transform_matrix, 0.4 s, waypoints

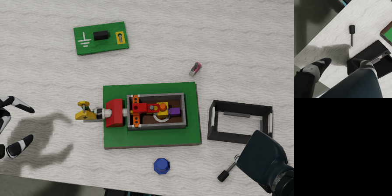R 362 -207 162, 11 -12 -99, 66 75 -2, 39, tips -6 62 201, 1 117 198, -12 80 139, -35 88 135, -57 99 133. L 368 248 278, 15 -89 -44, 98 18 -3, 43, tips -16 74 181, -7 170 173, 5 111 123, 28 117 119, 51 127 115. Camera 196 -3 1006, 33 5 -94, 14 -99 0
right matrix: -0.746 0.658 0.107 0.362 0.648 0.753 -0.117 -0.207 -0.157 -0.018 -0.987 0.162; gripper: 0.039; thumb: -0.006 0.062 0.201; index: 0.001 0.117 0.198; middle: -0.012 0.080 0.139; ring: -0.035 0.088 0.135; little: -0.057 0.099 0.133
left matrix: -0.103 0.983 0.150 0.368 0.427 0.180 -0.886 0.248 -0.899 -0.028 -0.438 0.278; gripper: 0.043; thumb: -0.016 0.074 0.181; index: -0.007 0.170 0.173; middle: 0.005 0.111 0.123; ring: 0.028 0.117 0.119; little: 0.051 0.127 0.115

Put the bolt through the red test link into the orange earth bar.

right matrix: -0.799 0.552 0.241 0.358 0.504 0.831 -0.235 -0.187 -0.330 -0.066 -0.942 0.124; gripper: 0.036
left matrix: -0.152 0.976 0.159 0.348 0.549 0.217 -0.807 0.280 -0.822 -0.035 -0.569 0.264; gripper: 0.048; thumb: -0.016 0.075 0.181
